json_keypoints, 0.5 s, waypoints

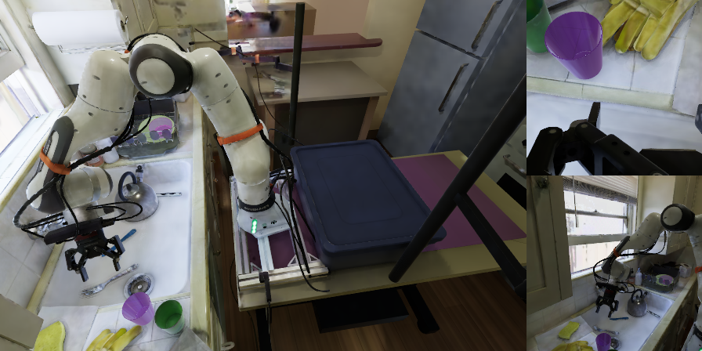R 479 197 111, -17 64 -75, 98 19 -6, 88. Camera 49 618 865, -10 -72 -69, -99 14 0
{"arm": {"points": [500.1, 120.0, 200.3, 426.3, 186.7, 114.1, 532.3, 207.2, 107.0]}}

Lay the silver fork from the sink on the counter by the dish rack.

{"arm": {"points": [519.1, 105.2, 155.4, 479.1, 150.7, 38.5, 581.9, 116.3, 40.2]}}
